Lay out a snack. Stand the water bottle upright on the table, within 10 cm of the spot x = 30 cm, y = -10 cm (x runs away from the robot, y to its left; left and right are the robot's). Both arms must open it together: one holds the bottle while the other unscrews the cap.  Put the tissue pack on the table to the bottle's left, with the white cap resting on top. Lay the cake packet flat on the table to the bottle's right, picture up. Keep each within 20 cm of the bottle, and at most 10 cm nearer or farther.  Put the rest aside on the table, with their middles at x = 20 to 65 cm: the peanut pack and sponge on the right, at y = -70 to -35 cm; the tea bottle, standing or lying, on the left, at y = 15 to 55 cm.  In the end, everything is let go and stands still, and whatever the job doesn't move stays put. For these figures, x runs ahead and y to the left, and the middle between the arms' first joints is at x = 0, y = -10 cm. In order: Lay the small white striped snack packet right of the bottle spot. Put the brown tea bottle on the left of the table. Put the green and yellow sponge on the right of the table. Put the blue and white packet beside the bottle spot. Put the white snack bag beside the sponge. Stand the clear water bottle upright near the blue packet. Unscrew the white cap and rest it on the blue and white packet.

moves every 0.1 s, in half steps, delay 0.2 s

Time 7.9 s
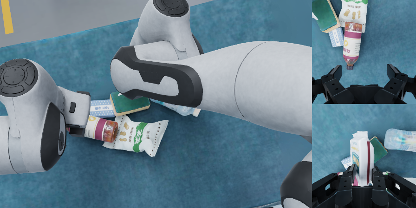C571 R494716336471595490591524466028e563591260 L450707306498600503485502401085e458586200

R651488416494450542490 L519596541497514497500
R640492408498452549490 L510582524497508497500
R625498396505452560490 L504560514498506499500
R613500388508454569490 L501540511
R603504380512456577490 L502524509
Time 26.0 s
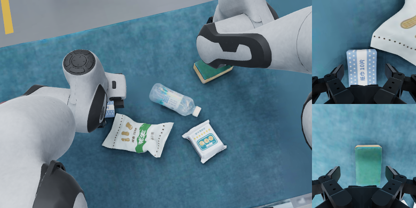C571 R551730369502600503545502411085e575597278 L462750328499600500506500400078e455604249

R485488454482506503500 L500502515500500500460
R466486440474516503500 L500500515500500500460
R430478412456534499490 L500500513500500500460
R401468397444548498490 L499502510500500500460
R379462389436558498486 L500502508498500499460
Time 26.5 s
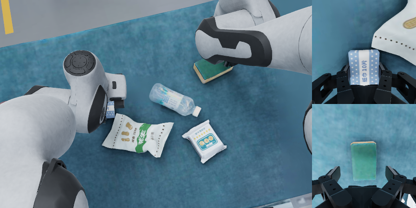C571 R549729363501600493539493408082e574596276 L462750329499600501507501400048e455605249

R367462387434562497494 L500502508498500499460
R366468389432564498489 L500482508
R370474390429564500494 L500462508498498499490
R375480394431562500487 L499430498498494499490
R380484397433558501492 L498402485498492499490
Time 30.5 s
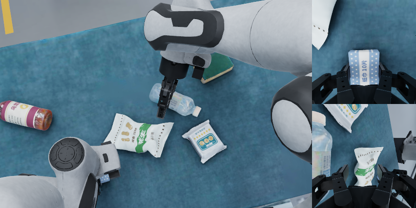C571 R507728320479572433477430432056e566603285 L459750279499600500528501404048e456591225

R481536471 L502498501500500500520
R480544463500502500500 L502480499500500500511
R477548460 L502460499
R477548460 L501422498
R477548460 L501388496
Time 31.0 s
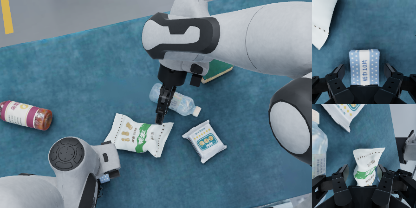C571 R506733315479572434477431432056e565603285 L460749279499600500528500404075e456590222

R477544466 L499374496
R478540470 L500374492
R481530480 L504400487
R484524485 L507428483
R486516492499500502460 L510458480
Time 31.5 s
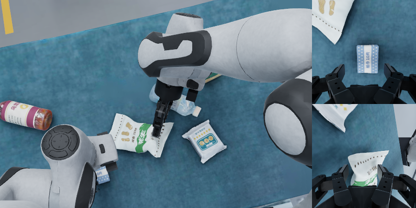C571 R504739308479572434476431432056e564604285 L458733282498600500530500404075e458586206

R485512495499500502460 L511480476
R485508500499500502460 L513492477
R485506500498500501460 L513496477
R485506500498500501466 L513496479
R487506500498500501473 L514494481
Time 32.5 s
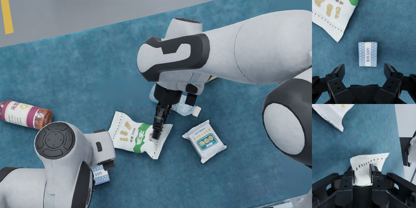C571 R503740307478572434477431432025e564603284 L458728281497600500530501404075e459586197

R494394500 L513494483
R514380502496500499478 L511494483
R533378508497500497479 L508492488
R576408519497502497479 L525490507501508502500
R609438526 L542490527501514504500
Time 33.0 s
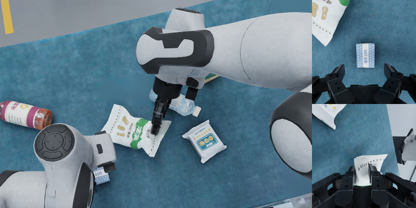C571 R504727309478573435478431431021e565599278 L459728279499600500529500404075e459586196

R643468532 L580486560501526511500
R666488537 L610482587501534517500
R676496540494496498490 L628482609500540521500
R676498540494496498490 L639488621498540522500
R671496541494494498490 L640496625498540522506
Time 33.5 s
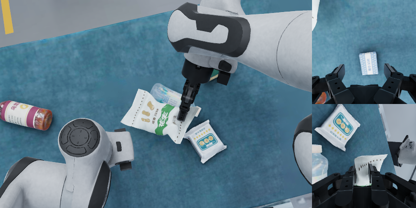C571 R527720316476573436475432431021e571594272 L472723287492600504511505401075e461586199

R668492546494494498490 L639502627496540522506
R664492551494494498490 L639504629496540520505
R664494558494494498490 L638506631496540520500
R664500560492494498490 L638506633498540520500
R664506560492494500490 L639506636499540523500
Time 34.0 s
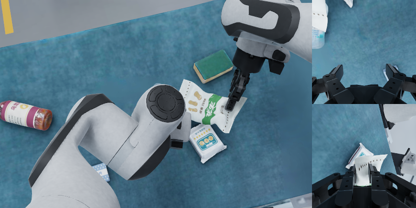C571 R559719323476574437475433430021e579595273 L498718305480598509481505402082e465589215

R643520553490494499490 L630514631500536521500
R622532547490496499490e537552572 L621522626501534519500
R581552535490496499490e528554573 L585548607500524515500
R549568525490494499490 L550568590498516512500
R524580518490492497490 L515582569498508508500
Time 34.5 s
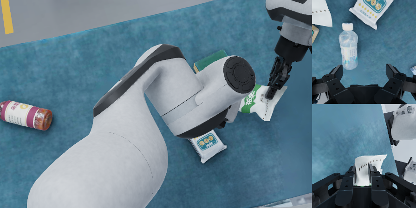C571 R584722331475574438475433430021e586599279 L521716323472595516457502410082e471596233

R512590516491492495490 L492584556498504506500
R508586515493492496490 L485570543
R510578516495494496490 L489556538
R514560517495494494490 L498538533
R516544517497496495490 L503526530
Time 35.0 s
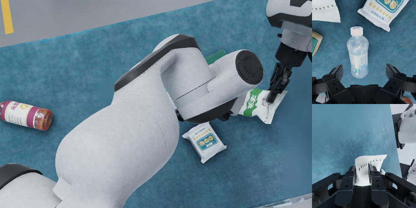C571 R585735331475572435477431432020e588605286 L521726328469594514454498411082e474603244

R516528517497496495490 L506520529
R514520515497496495490 L504520528
R514514515497496495490 L504520522
R512514514497494495490 L503520518
R513514512497494495490 L503518518
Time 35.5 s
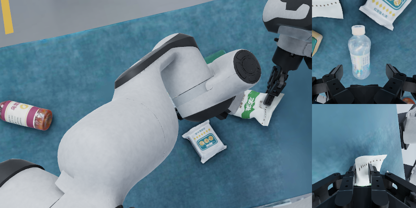C571 R586738332475572435476431432020e589608289 L521727330469594515453498412082e474604245

R513514512497494495490 L503516518
R513514512497496495490 L503516518
R513514512497496495490 L502516515
R513514512497496495490 L502518515
R513514512497496495490 L502516513
R513514512497496495490 L503514511
R510514509497496497490 L503510511
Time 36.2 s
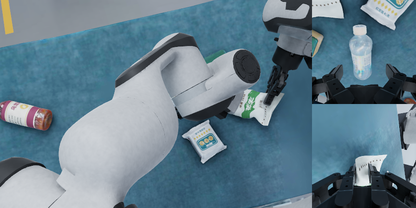C571 R586738332476572435476431432020e588608290 L521728331469594515453499412082e474605246

R506512508 L503510509
R505510506 L502510509
R505510504 L502510509
R505510504 L502510509
R505510504 L502510509
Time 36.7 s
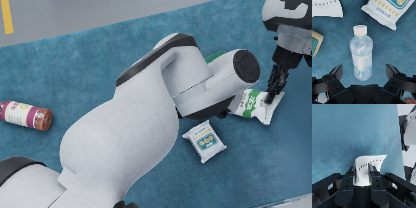C571 R587739333477572435477431432020e589609290 L521728331469594515453499412082e474605246

R505510504 L502510509
R505510504 L500510508
R505510504 L500510508
R505510504 L500508506
R505510504 L501504504
R505510504 L501502504
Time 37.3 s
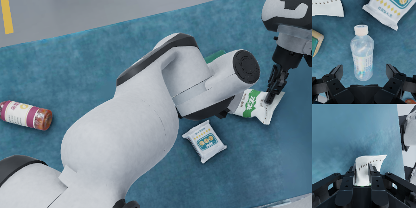C571 R587739333477572434477431432020e589609291 L521729331469594516453499412082e474605247

R505510504
R505510504
R505510504499500498535 L498510506
R505510504499500498535 L495520509
R505510504499500498535 L490538512
R503508503499500498527 L487552515
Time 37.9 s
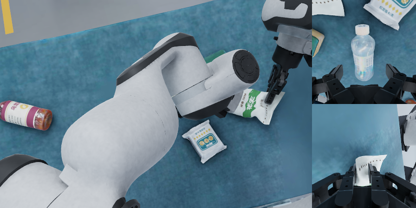C571 R587739333478572434477431432029e589609291 L521730332469594516453500412082e474606248

R505500512499500498518 L483562516
R508492523499502498509 L483566516500498500500
R514482544 L483566516
R518472558 L483562516
R521456561 L488552513
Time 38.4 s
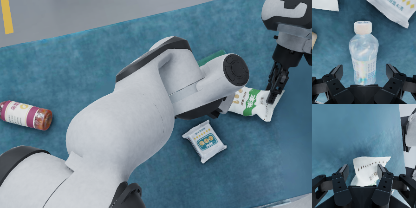C571 R588740336478573435477432431055e589610292 L517740334469594516454500411082e475610252

R521444561 L490544514
R517424549494500500500 L493530508
R513408539494500500500 L496520507
R508406528 L499510504501498498460
R507410519 L501502502501498498460
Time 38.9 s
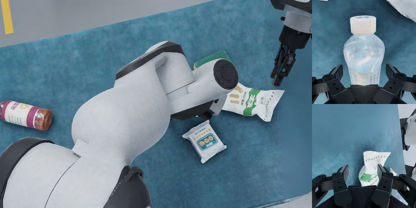C571 R592731347478573435477432430055e590612294 L515749336469594516454499411082e475615256

R504426507 L501498502501498498460
R502440501 L501498502500498500460
R500458494 L501498502500500500460
R499470489 L500498500500500500460
R498478487 L501494502500500500460
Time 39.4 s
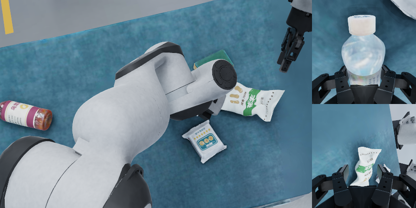C571 R593720351479573435478432430055e590612294 L515749336469594515454499411052e475615257

R498480485 L501494502500500500460
R499482489 L501476502495500488490
R498484491 L504460501488500476490
R479482481503506497500 L504426499476500453490
R458478466509510492500 L501394496468500434490
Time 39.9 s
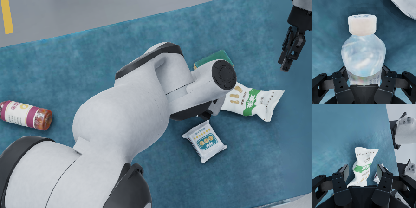C571 R593719351479572434477430432055e589610292 L515749336471595514455500411051e472615257

R418468440518516489500 L491376487467498423490
R381460416528522483500 L480370475470496420490
R358452397533526481500 L475388444475492422490
R350448382536530477500 L477410418477488422490
R352448374538530478500 L477436389483482424490
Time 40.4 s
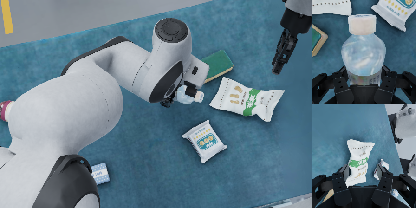C571 R581715345479578441467438429055e584602281 L516733337517598493459501409051e454610254

R359452372538532478500 L472456371485476425490
R365456372538532478500 L465468358488470428490
R370460376540534477500 L458476354488468430490
R373460380540534477500 L456480355490466430490
R376460384540534477500 L461480359490466428490
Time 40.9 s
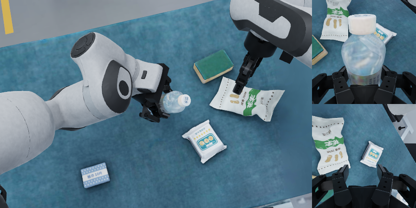C571 R553705327483590459448457427055e573588250 L511724318564576489477505403051e431606243

R379460387540534477500 L472484377492468431490
R382462392542534477500 L482486392493470433490
R385464397542534477505e507548302 L495494419496474444490
R388466400542532479505e514554322 L506500439497478453490
R397478413536530484500 L513512464500486466490
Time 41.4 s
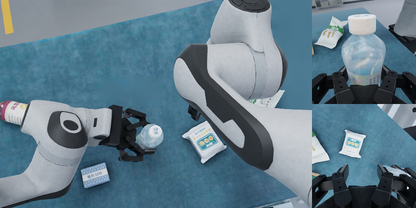C571 R526697308492598480431480431056e568588218 L502725296588548498497501400051e407612230

R403492427533526487500 L516524480502492478490
R419516449525520493500 L517528491502496486490
R429536466516514496500 L516528496503498490490
R445546481508510500500 L515518500504500495490
R453548490503508503500 L514510502504500495490
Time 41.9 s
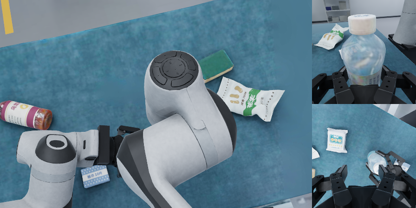C571 R506694293502600498422500437060e569594200 L502731291593536503504499400051e395623227

R464542495501506504500 L511500503
R471536498501506504500 L508496500
R480524502501506504500 L506492500
R486516504501506504500 L507492498
R490512505501504504500 L507490498
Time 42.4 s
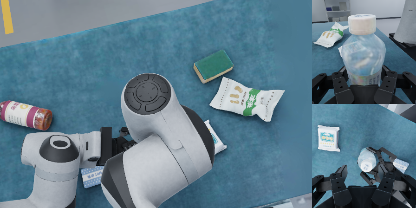C571 R500700291502600499421502438060e567593202 L503734292593536503504499400051e394627230

R492508506501504504500 L507490498
R492508506501504504500 L507490498
R492508506501504504500 L507490498
R492508506501504504500 L507490496
R492508506501504504500 L507490496
R494508505 L507490498
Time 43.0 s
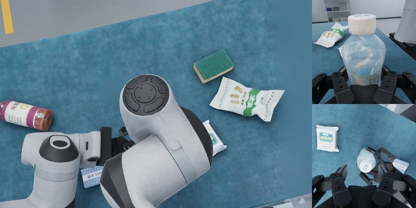C571 R500700291502600499421501439060e567593203 L503734292593535503504500400051e394627230

R497508503 L505492497
R499506502 L505492497
L505492497
L505492497
L505492497
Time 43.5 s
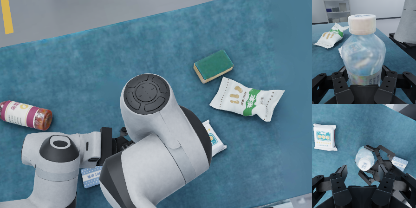C571 R499701291501600499420500440060e566593204 L503734292594535503503500400051e394627230

L505492497
L503492497
L503494497
L501494496
L499496496
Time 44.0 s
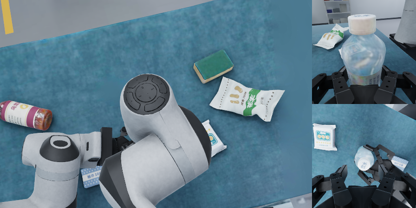C571 R499701292500600499420500440060e566593204 L503733292594534504504501400051e394627230

L499496496
L499498496
L499498496
L499498496
L499498496
L499498496
R499506502 L499500496
R497514503 L499500496
R495530503 L499504496
R491544503 L499508498
R491554502 L499512498
R489558501 L498516499
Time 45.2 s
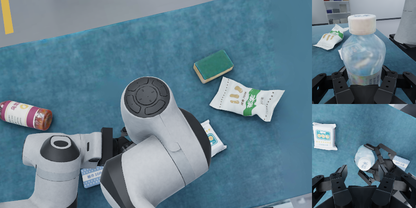C571 R499704292501600501420501440060e565592205 L504733292594534504504501400051e394627230

R491552502 L498520499
R491546502 L498520499
R494534500 L499518502
R494524498 L499516504
R496514499498500501460 L498512506
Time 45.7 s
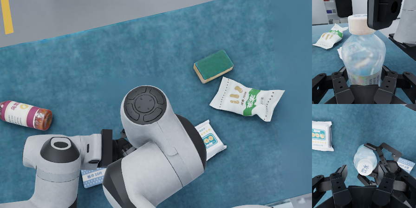C571 R498713292500600501420501440060e563590211 L504734291594534504504501400051e393628230

R496506499500500500460 L498512508
R498504499500500500460 L498512508
R496502499500500500460 L498512508
R498502499498500499461 L498512508
R501502502498500499470 L496510505
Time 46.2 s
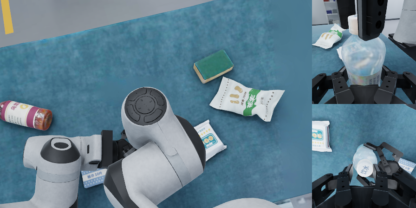C571 R497714292500600500420500440030e562590213 L504735291594534504504501400051e393628231

R501500502498500499472 L496508507
R501500502498500499472 L496508507
R501500502498500499472 L494508507
L494508507
R501500502498494499490 L494508507
R501500502498490499490 L494508507
R501500502500478500490 L494508507
R501500502500466500490 L494506507
R501500502501456498490 L496506505
R502498501499450498490 L497504503
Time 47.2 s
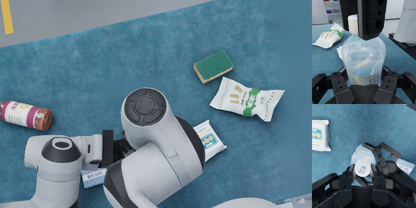C571 R497714292499600500423500436029e562590213 L504735291594534504504501400051e393629231

R502498499499428498490 L496504501
R502498499499408498490 L496504501
R502496501498386499490 L496504501
R504496501501374498490 L494504500
R506496502501364498490 L494504500
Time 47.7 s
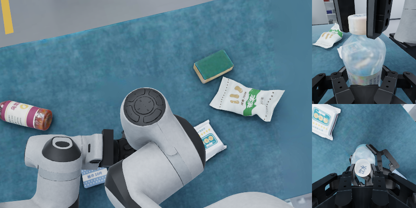C571 R497714291500600500456500410029e564589216 L504735292594533504504501400050e393629232

R506496502501362498490 L494504498
R505496504501362498490 L494504498
R505496504501362498490 L494504498
R505496504502362499490 L495504496
R505498504500362500490 L495504496
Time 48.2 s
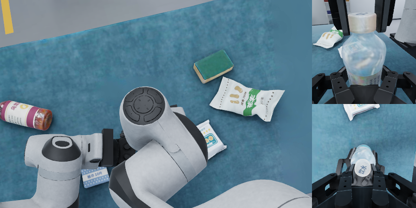C571 R497714291500600500537500407029e567587220 L504735292594533504504501400050e393630232

R507494504500372500490 L495504494
R505490504500384500490 L498504493
R505474506501418498490 L498504493
R505460504501446498490 L498504491
R505456504501468498490 L499504489
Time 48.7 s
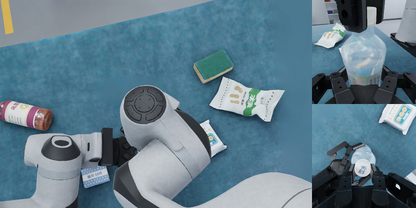C571 R498712291499600500590501456029e570587222 L504736293594533505504501400050e393630232

R505452504501480498490 L499504489
R506460502501488496490 L499504489
R507472498499490496490 L499504489
R507480496499492496490 L499504489
R507486496499492496490 L499504489
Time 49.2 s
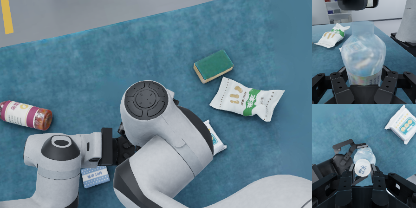C571 R498708292498600501594502466029e573587220 L504736293594533505504501400050e393630232

R507486496499494496490 L499504489
R507486496499494496490 L499504489
R507486496499494496490 L499504489
R507486496499494496490 L499504489
R507486496499494496490 L499504489
R505488497499494498490 L499504489
R502490499 L499504489
R500494500 L498504491
